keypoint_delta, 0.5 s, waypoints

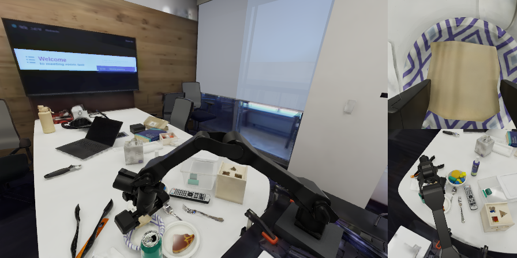R -169 523 452, -23 95 19, 63 0 77, 55. Camera 612, 1 34 94, 100 -4 0

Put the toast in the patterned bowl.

R508499497510502509498501491
